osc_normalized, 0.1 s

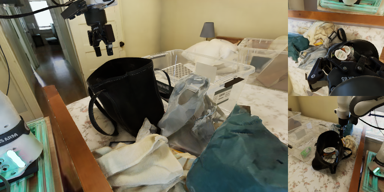R 386 41 371, -1 -21 -98, -21 96 -20, 87. Camera 190 -558 532, 46 74 -50, 84 -54 -4

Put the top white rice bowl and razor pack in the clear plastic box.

[0.042, 0.104, -0.039, -0.098, -0.018, 0.092, -0.99]
